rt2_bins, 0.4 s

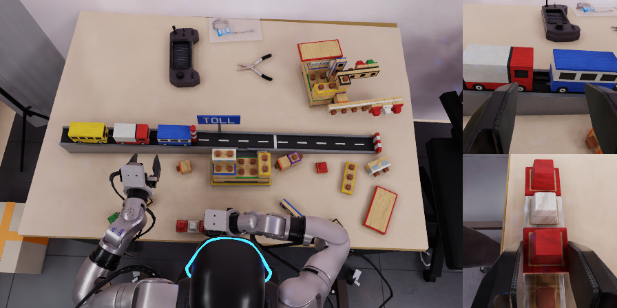R 179 71 38, -1 77 -63, 100 3 1, 31. L 332 235 144, 97 2 -26, 2 -100 0, 51. Camera 49 -6 985, 34 2 -94, 6 -100 0

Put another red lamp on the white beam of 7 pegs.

0 128 129 125 128 128 128 255 128 128 128 128 128 128 95
